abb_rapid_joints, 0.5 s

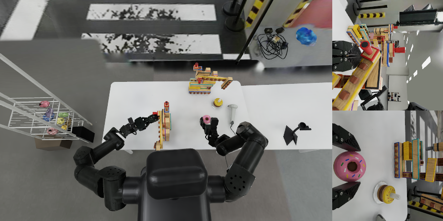R joints -80 -41 159 -99 -106 -57 -41, 470 -301 83, 81 -4 -59, -6 -100 -1, 72. L joints -33 54 -75 -85 53 -39 -25, 440 68 255, 42 -91 0, -91 -42 0, 0. Camera 47 22 1337, 37 0 -93, -2 -100 -1
T_ROB_R: MoveAbsJ [-80.0,-40.9,158.5,-99.1,-106.4,-57.4,-40.8], vmax, fine, tool0;
T_ROB_R: g_MoveTo 71.6;
T_ROB_L: MoveAbsJ [-33.3,54.3,-75.4,-85.0,52.7,-38.6,-25.5], vmax, fine, tool0;
T_ROB_L: g_MoveTo 0.0;

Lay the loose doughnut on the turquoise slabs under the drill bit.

T_ROB_R: MoveAbsJ [-85.6,-44.5,160.9,-99.4,-93.8,-47.8,-30.5], vmax, fine, tool0;
T_ROB_R: g_MoveTo 30.9;
